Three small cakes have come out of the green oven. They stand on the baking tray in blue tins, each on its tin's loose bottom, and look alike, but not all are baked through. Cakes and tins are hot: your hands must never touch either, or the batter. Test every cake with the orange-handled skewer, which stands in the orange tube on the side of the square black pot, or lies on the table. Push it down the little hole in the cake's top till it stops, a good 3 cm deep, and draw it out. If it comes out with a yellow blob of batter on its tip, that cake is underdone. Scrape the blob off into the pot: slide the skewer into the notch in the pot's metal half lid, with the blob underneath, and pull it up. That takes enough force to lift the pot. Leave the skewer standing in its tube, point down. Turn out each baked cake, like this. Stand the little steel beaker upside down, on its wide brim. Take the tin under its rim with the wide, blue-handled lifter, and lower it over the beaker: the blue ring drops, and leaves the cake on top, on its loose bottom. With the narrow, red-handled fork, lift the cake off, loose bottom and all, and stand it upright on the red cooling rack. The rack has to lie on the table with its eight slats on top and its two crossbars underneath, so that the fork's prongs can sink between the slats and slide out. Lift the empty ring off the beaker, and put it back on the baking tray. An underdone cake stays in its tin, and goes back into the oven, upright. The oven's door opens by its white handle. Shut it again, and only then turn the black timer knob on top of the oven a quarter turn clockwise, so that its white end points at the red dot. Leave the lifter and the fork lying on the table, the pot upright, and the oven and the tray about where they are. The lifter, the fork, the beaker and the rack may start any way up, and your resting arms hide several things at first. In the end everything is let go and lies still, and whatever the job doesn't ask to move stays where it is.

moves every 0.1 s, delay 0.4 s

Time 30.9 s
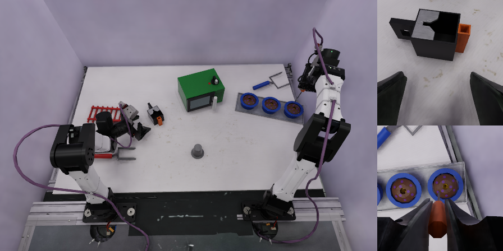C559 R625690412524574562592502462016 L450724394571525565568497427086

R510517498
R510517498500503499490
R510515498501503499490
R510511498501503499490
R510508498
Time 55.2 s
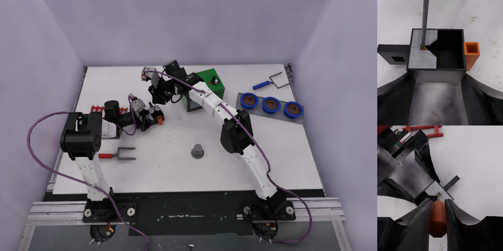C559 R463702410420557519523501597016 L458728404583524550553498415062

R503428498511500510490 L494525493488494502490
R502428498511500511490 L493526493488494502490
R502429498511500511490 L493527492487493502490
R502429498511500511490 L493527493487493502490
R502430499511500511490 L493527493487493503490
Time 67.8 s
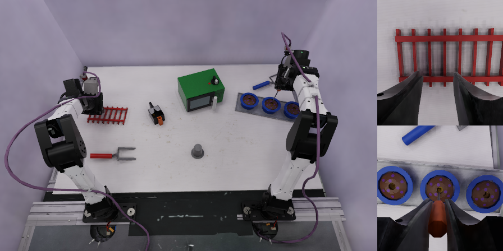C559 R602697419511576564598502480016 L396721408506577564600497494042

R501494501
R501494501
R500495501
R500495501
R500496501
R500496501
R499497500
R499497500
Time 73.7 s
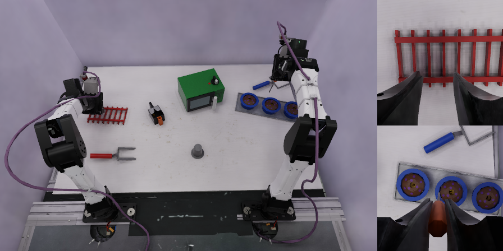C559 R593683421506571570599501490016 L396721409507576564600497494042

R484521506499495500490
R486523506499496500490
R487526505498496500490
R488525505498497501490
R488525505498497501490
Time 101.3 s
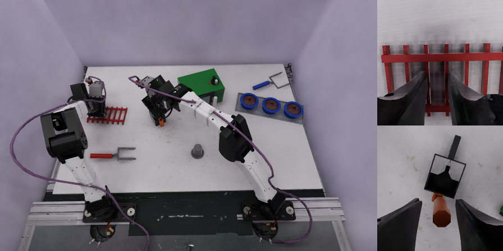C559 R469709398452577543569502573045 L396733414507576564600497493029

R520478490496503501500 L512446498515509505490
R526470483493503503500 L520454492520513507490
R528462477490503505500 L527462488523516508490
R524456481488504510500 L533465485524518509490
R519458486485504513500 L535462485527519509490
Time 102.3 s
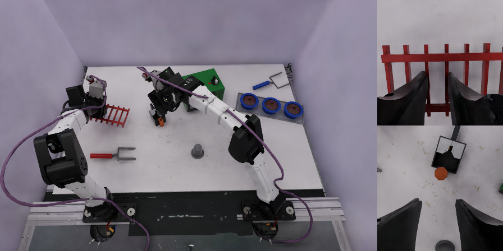C559 R476696392448578535569514571045 L405713403512564576597508478029

R507495489470504515500 L538465478527520509490
R507496489470504515500 L539464479528521510490
R507497489469504515500 L539464480528521510490
R508502487468503514500 L538464482528520510490
R510508486466503513500 L538466483527520510490
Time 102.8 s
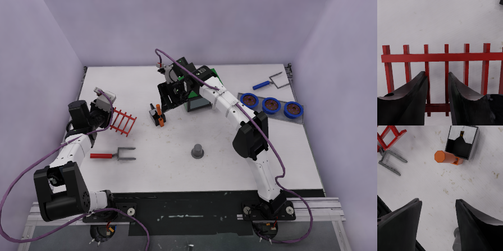C559 R481692389437576518568542560045 L416703392523545586590525463029

R509508487466503513500 L538466485527519510490
R510506488466503514500 L538467486527519510490
R508497491469502516500 L537467487527519510490
R508489493473502518500 L537466487527518510490
R508486494474502519500 L537469490526518509490
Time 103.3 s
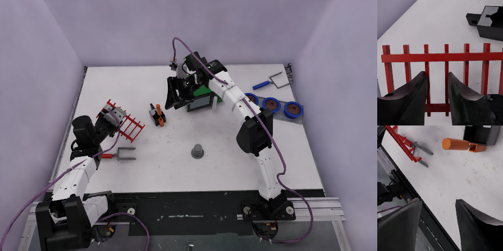C559 R484688387425567501561568541045 L429694384540523589577545454029

R509485493474502519500 L537473491526518509490
R509484492474501518500 L537473492526518509490
R509482492476501517500 L537473492526518509490
R505483490479501516500 L536468493528517509490
R503486489481500514500 L533465493527516508490
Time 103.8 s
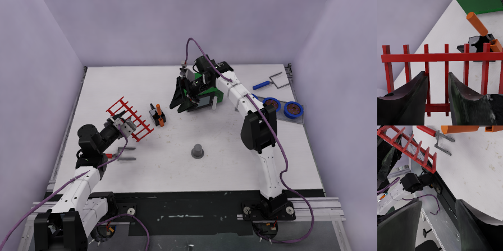C559 R488689385416552486551585514045 L443686380557505582561564453029

R501486491485500511500 L525470494523512507490
R497485492489500510500 L522473494520511506490
R495487492491500509500 L521475495519510505490
R494491490491499508500 L521477497517509504490
R496489492494499507500 L516478498514507503490
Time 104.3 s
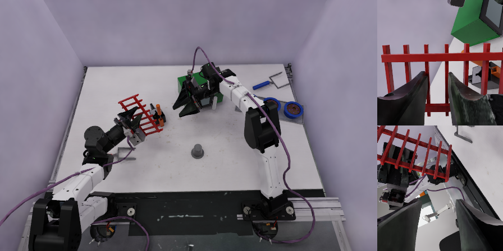C559 R489689382410537478540591489045 L456679379573493568545580460029

R494488491496498506500 L513477498513506502490
R493489490496498506500 L511478498513505502490
R492489489497498505500 L512482498511505502490
R492490488497498505500 L513484498511505502490
R492490489497498505500 L513484498510505502490
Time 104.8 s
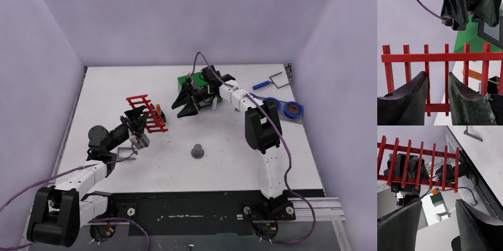C559 R488690382407530477535592480045 L462676377581489558536587466029

R493490489497498504500 L512483499511505502490
R496490491498498504500 L509485499509504501490
R499490492498498504500 L506486500508502500490
R501491492498498503500 L504487500506501500490
R502492492498498503500 L503487500506501500490
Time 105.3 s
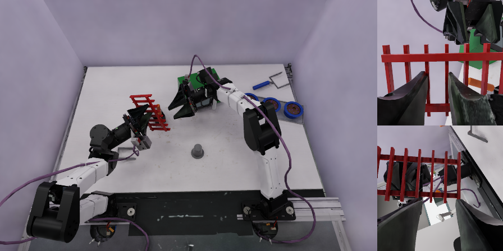C559 R484690381407528477533592479045 L466674377584487552532590471029

R502492491498498503500 L502488500505501500490
R502492491498498503500 L502488500505501499490
R502492491498498503500 L502489501504500499490
R502491491498498503500 L501489501504500499490
R502491491498498503500 L501490501504500500490
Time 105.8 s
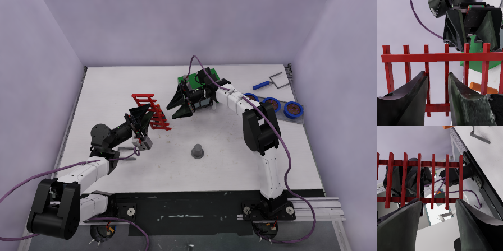C559 R483690381407527477532592479045 L467673377586486550531591473029

R502491491498498502500 L502490501504500500490
R502491491498497502500 L502490501504500500490
R503491491498497502500 L501490501504500499490
R503491491498498502500 L501490501504500499490
R502491492498498503500 L502490501504500499490
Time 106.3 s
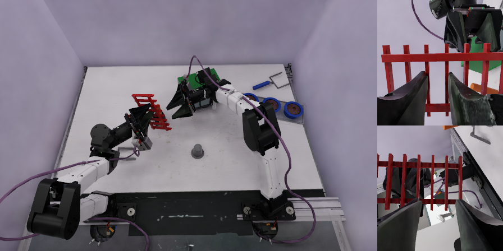C559 R483690381406527477532592479045 L467672376586486549530592474029

R502491492499498503500 L501490501503500500490
R502491492499498503500 L501491501503500500490
R502491492499498503500 L502491501503500500490
R502491492499498503500 L501491501
R502491492499498503500 L501491501
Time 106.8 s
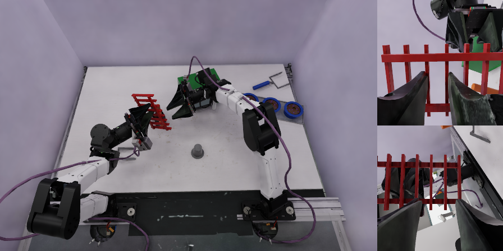C559 R483690381407527477532592478045 L467672376586485549530592474029

R502491492498498503500 L502491501
R502491491498497503500 L502492501
R502492492498498503500 L502492501
R502493493499498502500 L502492501
R502494493499498502500 L502492501
R502493494499498502500 L502492501
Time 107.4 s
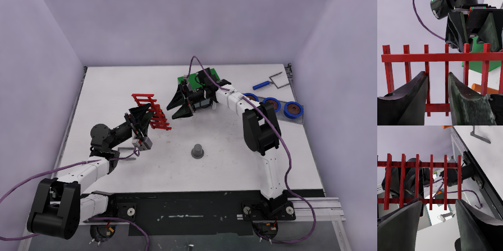C559 R483690380406527477532592478045 L467672376586485549530592474029

R502493494498498502500 L502493500
R501494494498498502500 L501495500
R501493493498498502500 L500498500
R502493494498498502500
R502494494498498502500
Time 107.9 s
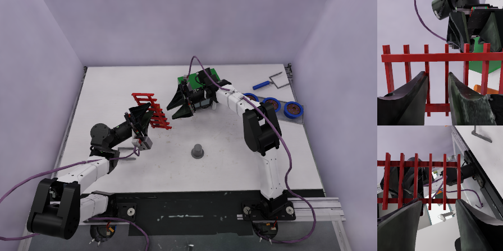C559 R483689380406526477532592478045 L468671377586485549530592476029

R501494494498498502500
R501493493498498502500
R501494494498498502500
R502494494499498502500
R502494494499498502500
R502494494498498502500
R501493494498498502500
R494492491499498503500
R487490488499499503500 L500500500
R481492485499499504500
R479494484499499503500
R481499488
R485504494499501500500
R489506498
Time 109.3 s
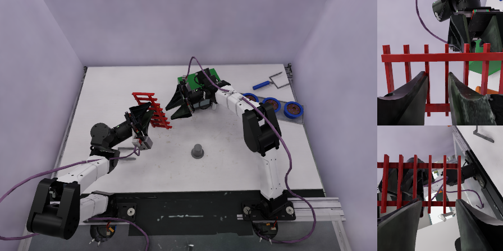C559 R481689379406525476531593478045 L468670376586484548530592476029

R491506500
R491507500
R491509499
R491510498
R490510497
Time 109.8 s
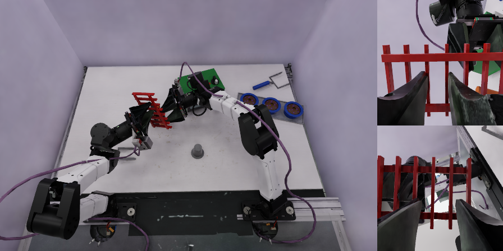C559 R474688374406523474529593478045 L468670376586484548530592476029

R489510497
R491510498
R493510499 L501503500
R495510499 L501504500
R496510500 L501504500
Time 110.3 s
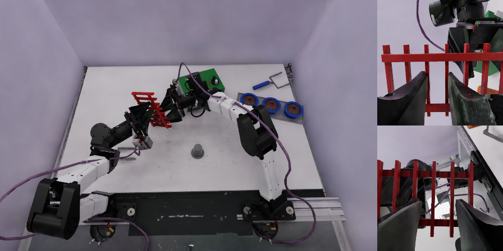C559 R472688374406523475529593478044 L468669377586483549531593478029

R496510499499500499460 L501505500
R496510499499500499460 L501505500
R496510499498500499469 L501506500497502501490
R496509499498500499473 L502507499496502501490
R496509499498500499473 L502507499496502501490
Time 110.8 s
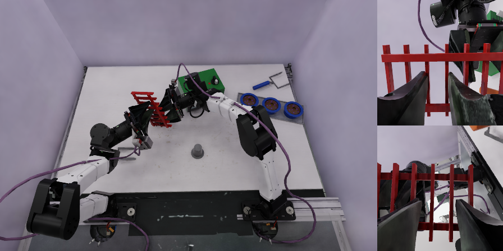C559 R471688373406524475529593478038 L468669377585483549531593479029

R497509499498500499473 L502507500496502501490
R497509499 L502507500496502501490
R496509499 L502507500496502501490
R496509499 L502507500496502501490
R496509499 L502507500496502501490
R497509499 L502508500496502501490
R497509499 L502507500497502501490
R497509499 L501507500497502501490
R496509499 L501507500497502501490
R497509499 L502507500497502501490
R497509499 L502507499497502501490
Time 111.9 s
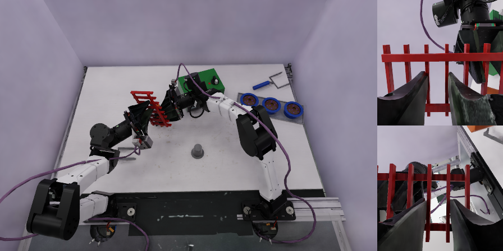C559 R471688374406524476529593478029 L467668377585482550531593480029

R497508499 L502507499497502501490
R497508499 L502507499497502501490
R497508499 L502506499497502501490
R497508499 L502506499497502501490
R497508499 L502507499497502501490
R497508499 L502506499497502501490
R497506499 L502505499
R498505499 L502504498
R498503499 L502502498
R498503499 L502502498
R498503499 L502502498
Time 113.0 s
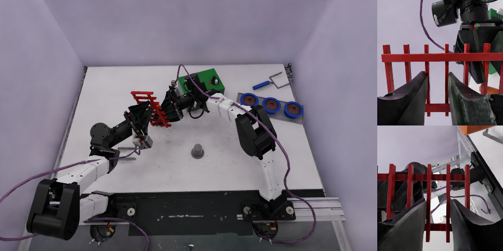C559 R470689373406524475529593477029 L467669377585484550531593478029

R498503499 L502502498
R498503499 L502502498
R498503499 L502502498
R498503499 L502501498
R498503499 L502501498
R498502500 L502501498
R498502500 L502501498
R498502500 L502501498
L502500498
L502500498
L502500497
L502500497
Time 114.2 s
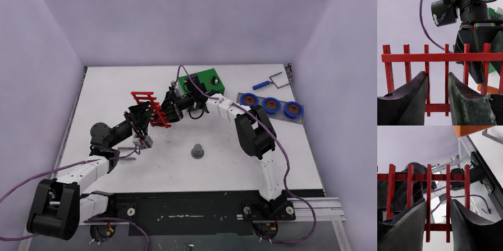C559 R470690373406523475530592476029 L467670377585485550530592477029

L503500496501503499514
L505500495501504499514
L505500495501504499514
R503498501 L503501497
R508496507 L492503487501503500500
R508496507 L481505476501504500500
R508496506 L475503470504504501500
R508496506 L474498469506502501500
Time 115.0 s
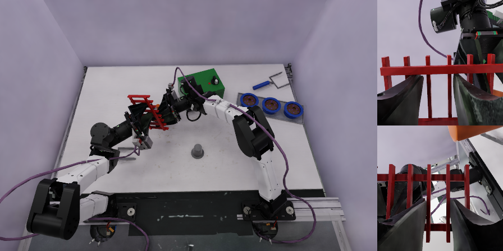C559 R468691371407525474531592477029 L468670377586485549530592476042

R508496506 L483490472509502501500
R508496506 L488487475511501501500
R508496506 L492477479514500501500
R507496506 L495471483516499502500
R507496506 L496471487515498501500
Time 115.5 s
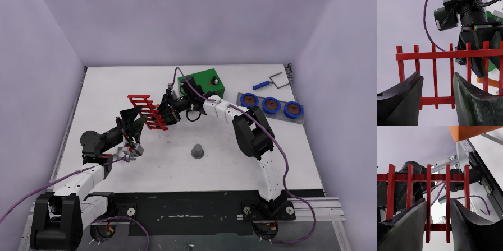C559 R468691371407525474531592477029 L460668369587483545528594482042

R507496506 L498466485517498501500
R507496506 L500462483520499501500
R506492506506502495490 L501458480522499502500
R505488507511504489490 L501457478523499502500
R502482510517507484490 L500460482520498501500
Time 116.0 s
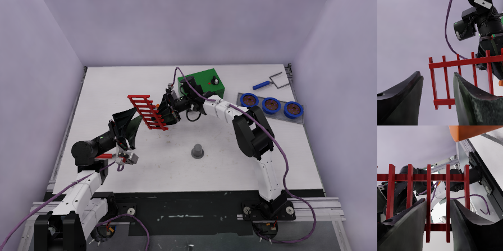C559 R468691371407525474531592477029 L460658362588477541526596498042

R499477510521507483490 L500464485517498501500
R498482509522508481490 L500467488516498500500
R496487506521507479490 L499466489515498500500
R497489506521507479490 L499477493511498500500
R498490509522508479490 L498486497507498500500
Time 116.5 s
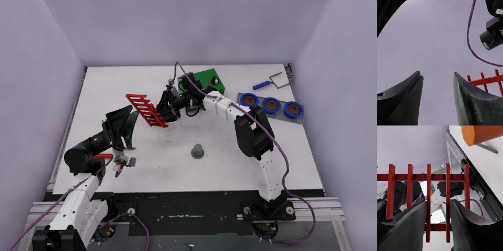C559 R467690374408536481539591484029 L460643354589470534524595522042

R499498512522509479490 L498495500503498499500
R500504514521509478490 L498498502
R499508515521509478490 L498498502
R499508516522509479490 L498498502
R499511516524510480490 L498499503
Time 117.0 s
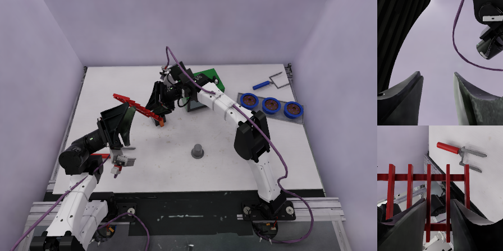C559 R462683377417556502556583506029 L460634350589466529522591535042

R499512516524510481490 L498499503
R496517520526510482490 L498500504
R492521525527510484490 L498500504
R491525527528511484490 L498500504
R490526529529511485490 L498500504
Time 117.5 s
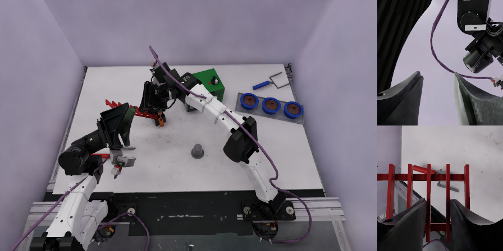C559 R458686380433570524574564521029 L461633350590466529522590536042

R491531528529512485490 L498500504
R492536527528512484490 L498500504
R493537525528512484490 L498500504
R493534525527511485490 L498500504
R499521522521510489490 L498500504
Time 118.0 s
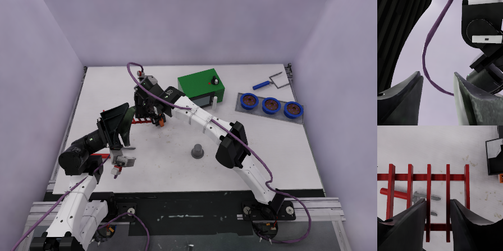C559 R452697383450572549587540530029 L461633350590466529522590537042

R500515519517508492490 L498500504
R501510517513507495490 L498500504
R500509516511507497490 L497500504
R500511512509506497490 L497500504
R501511509507505497490 L497500504
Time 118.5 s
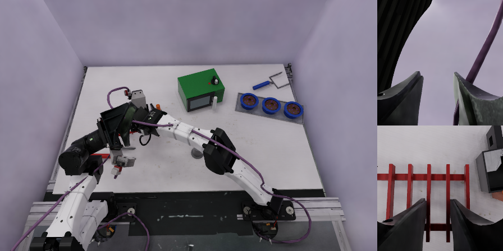C559 R448715385467565568594514532029 L461633349590466529522590537042

R501506509507504498490 L497500504
R502502510506504500490 L497500504
R503502511506504500490 L497500504
R504505510505504499490 L497500504
R504506509505504499490 L497500504
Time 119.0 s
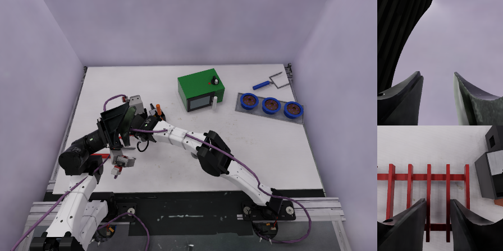C559 R447722386473561574595506530029 L461633349590466529522590537042

R504507508505503499490 L498500504
R505504507504503499490 L498500504
R504500507504503499490 L498500504
R504495508504503500490 L497500504
R503494508504503500490 L497500504
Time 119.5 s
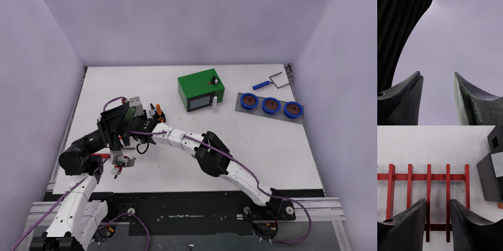C559 R446724387474559576596505529029 L461633349590466529522590537042

R504494508504503500490 L498500504
R504495508503503500490 L498500504
R504495508503503500490 L498500504
R504495507503503500490 L498500504
R504495507503503500490 L497500504
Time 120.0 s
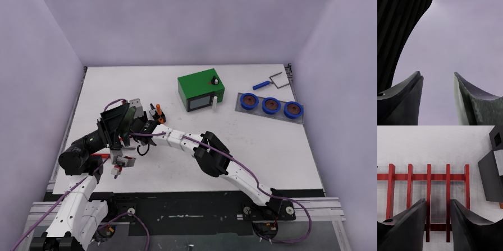C559 R446726387474559576595504529029 L461633349590466529522590537042

R504495507503503500490 L498500504
R505495508503504500490 L498500504
R505495508503503500490 L497500504
R504496507503503500490 L497500504
R503496507503503500490 L498500504
R504496506502503500490 L498500504
R504496506502503500490 L498500504
R503496506502502500490 L498500504
R503496506502502500490 L497500504
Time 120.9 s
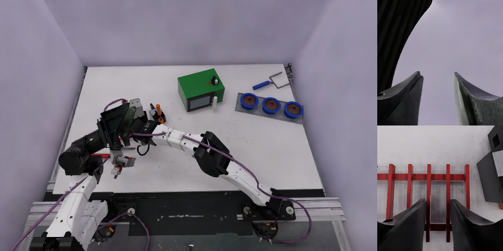C559 R446726388474558577596504529029 L461633349590466529522590537042

R503496506502502500490 L497500504
R503496506502502500490 L498500504
R503496506502502500490 L498500504
R503496505502502500490 L498500504
R503496505 L497500504
R502497504 L498500504
R501498503 L498500504
R501498503 L498500504
R501498503 L497500504
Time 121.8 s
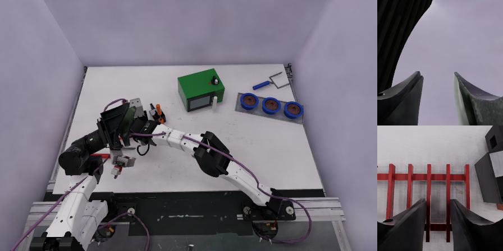C559 R447725388475557578596503528029 L461633349590466529522590537042

R502498503 L498500504
R501498502 L498500504
R501498502 L498500504
R501498502 L498500504
R502498503 L498500504
R502498503 L498500504
R501498502 L498500504
R501498501 L498500504
R501498502 L499501503
R501498502
R501499502
R501498501
R499494502502502504490
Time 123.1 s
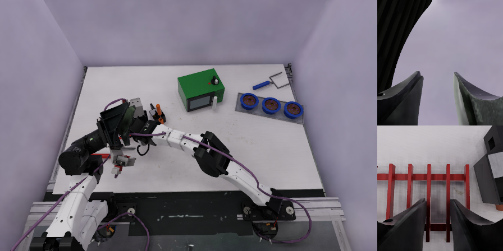C559 R447725388476557578596503528029 L460633350589465530523590537042

R497491502504503508490
R499497501504503507490
R501499499503503506490
R499497498502502505490
R497497498501502504490
